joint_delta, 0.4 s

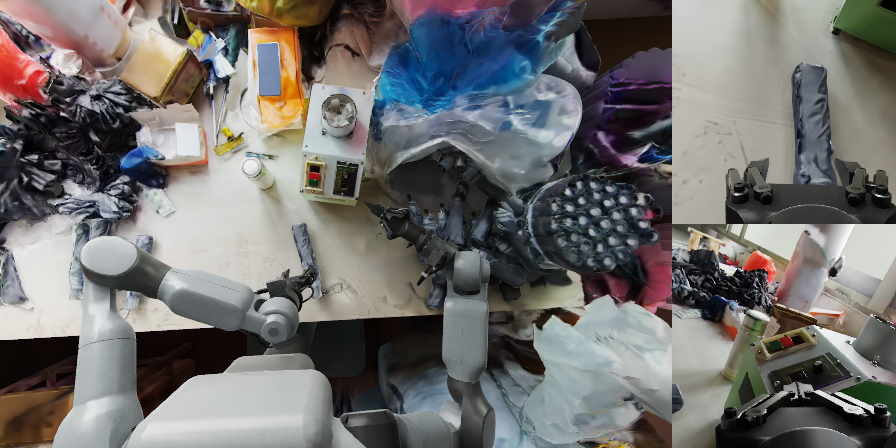R joints 93 -48 -127 101 21 16 -59, 442 -261 219, 60 76 -24, 77 -48 42, 0. L joints -8 -77 81 -119 -132 -36 -86, 270 -61 86, 36 -6 -93, 20 -97 14, 71. Camera 337 -177 1082, 6 0 -100, -5 -100 0

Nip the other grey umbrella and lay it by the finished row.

L491479504515488493503501
